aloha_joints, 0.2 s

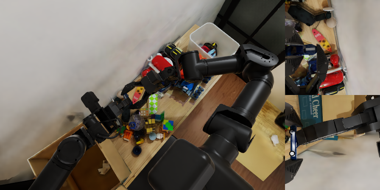R joints 22 -89 -17 -136 -71 16 25, 400 -104 224, 32 83 -45, 94 -33 7, 71. L joints 75 139 86 -117 169 20 45, 389 -97 248, 14 -63 -76, -31 -76 57, 23. Camera 168 32 966, 25 -27 -93, -74 -67 0
[1.303, 2.425, 1.496, -2.047, 2.942, 0.350, 0.787, 0.21, 0.390, -1.554, -0.303, -2.373, -1.231, 0.281, 0.434, 0.66]

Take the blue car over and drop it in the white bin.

[1.303, 2.425, 1.496, -2.047, 2.942, 0.350, 0.787, 0.09, 0.390, -1.554, -0.303, -2.373, -1.231, 0.281, 0.434, 0.45]
